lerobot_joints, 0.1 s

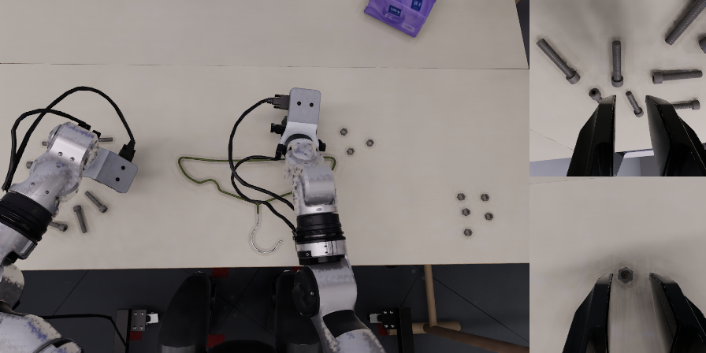R joints -59 13 -14 45 -1 46 -15, 450 -25 33, 72 5 -69, 7 -100 -1, 26. L joints -56 71 -62 14 25 9 -80, 295 338 61, 4 37 -93, -98 18 3, 21. Camera 151 24 719, 26 -1 -97, 15 -99 5
{"right_j1.pos": -59.5, "right_j2.pos": 12.5, "right_j3.pos": -13.7, "right_j4.pos": 44.7, "right_j5.pos": -0.9, "right_j6.pos": 46.3, "right_j7.pos": -15.4, "right_grip.pos": 32, "left_j1.pos": -56.2, "left_j2.pos": 71.5, "left_j3.pos": -62.3, "left_j4.pos": 13.9, "left_j5.pos": 25.1, "left_j6.pos": 9.1, "left_j7.pos": -80.3, "left_grip.pos": 26}

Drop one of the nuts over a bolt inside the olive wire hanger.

{"right_j1.pos": -61.0, "right_j2.pos": 12.3, "right_j3.pos": -14.1, "right_j4.pos": 52.4, "right_j5.pos": -1.0, "right_j6.pos": 38.6, "right_j7.pos": -15.7, "right_grip.pos": 31, "left_j1.pos": -56.1, "left_j2.pos": 71.9, "left_j3.pos": -62.0, "left_j4.pos": 13.9, "left_j5.pos": 24.9, "left_j6.pos": 9.3, "left_j7.pos": -80.0, "left_grip.pos": 25}
